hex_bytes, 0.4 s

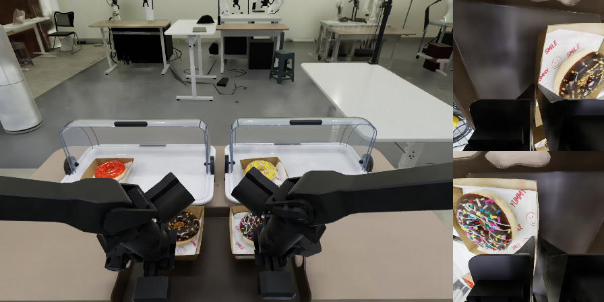R 70 493 371, -18 93 33, 2 34 -94, 1. L -116 496 368, 17 91 37, -1 -37 93, 1. Camera 553, 0 54 84, 100 0 0

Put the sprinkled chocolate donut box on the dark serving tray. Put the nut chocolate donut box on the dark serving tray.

7E4849841800800800FFF7FA7AD837800800800FFF
